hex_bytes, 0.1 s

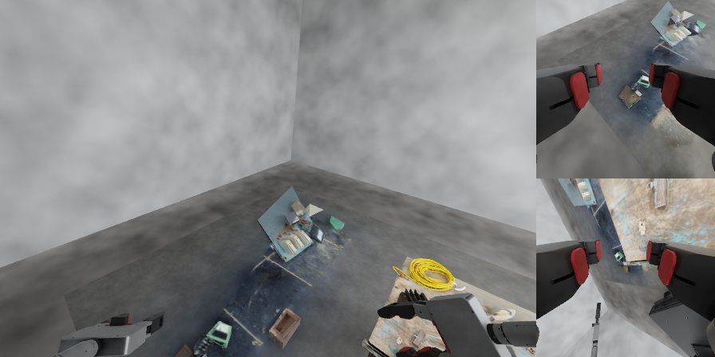R 443 767 505, -39 78 49, 30 62 -73, 106. L -439 832 579, -4 67 74, 100 3 3, 106. Base. Camera 824, 1 40 92, 100 -3 0

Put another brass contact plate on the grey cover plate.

7FD8007E27F58007FD007800800800800800800000800800800
